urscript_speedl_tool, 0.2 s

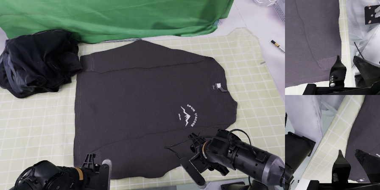R 201 619 64, 10 99 4, -61 3 79, 42. L -140 618 -16, 25 97 -4, -7 -2 -100, 43. Camera 675, 0 91 42, 100 0 0

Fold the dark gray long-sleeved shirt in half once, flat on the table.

speedl(in_tool([-0.005, 0.009, 0.057, 0.00, 0.00, 0.00]), a=5) # right
rq_move(148) # right
speedl(in_tool([-0.012, -0.009, 0.058, 0.02, 0.01, 0.00]), a=5) # left
rq_move(146) # left
